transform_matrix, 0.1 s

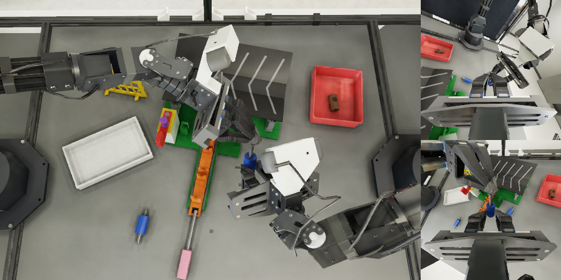R -8 -72 172, 66 33 -68, 29 -94 -18, 21. L 34 -72 230, -41 -81 -41, -84 17 51, 5. Camera -146 -1 780, 30 0 -95, -1 -100 0
right matrix: 0.696 0.293 0.655 -0.008 0.082 -0.939 0.334 -0.072 0.713 -0.179 -0.678 0.172; gripper: 0.021
left matrix: 0.339 -0.845 -0.414 0.034 -0.559 0.174 -0.811 -0.072 0.757 0.506 -0.413 0.230; gripper: 0.005

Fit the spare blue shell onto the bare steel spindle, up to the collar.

right matrix: 0.697 0.293 0.654 -0.008 0.082 -0.939 0.334 -0.072 0.712 -0.179 -0.679 0.172; gripper: 0.000
left matrix: 0.340 -0.845 -0.413 0.029 -0.561 0.170 -0.810 -0.071 0.754 0.507 -0.417 0.221; gripper: 0.003
